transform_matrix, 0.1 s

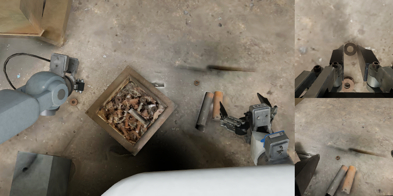R 311 -213 231, 81 13 -57, 16 -99 1, 101. L 436 245 33, 34 -9 -94, -23 -97 1, 19. Camera 106 40 1189, 22 -1 -98, -6 -100 0
right matrix: 0.560 0.162 0.813 0.311 0.104 -0.987 0.125 -0.213 0.822 0.014 -0.569 0.231; gripper: 0.101
left matrix: 0.913 -0.234 0.335 0.436 -0.216 -0.972 -0.090 0.245 0.347 0.010 -0.938 0.033; gripper: 0.019

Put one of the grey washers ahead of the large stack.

left matrix: 0.915 -0.231 0.332 0.436 -0.215 -0.973 -0.083 0.248 0.343 0.004 -0.940 0.018; gripper: 0.015
